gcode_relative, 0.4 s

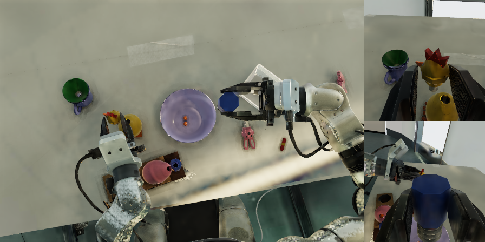R 291 -88 243, 15 99 -4, 98 -15 16, 33. L 315 126 150, 96 13 -23, 13 -99 -1, 29. Camera 146 16 822, 21 -3 -98, -16 -99 0

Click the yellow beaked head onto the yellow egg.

T1 G91 G1 X0.0 Y0.0 Z0.0 A0.0 B0.0 C0.0 S0.0
T2 G91 G1 X1.1 Y-5.9 Z-9.5 A0.2 B-0.9 C3.6 S0.0
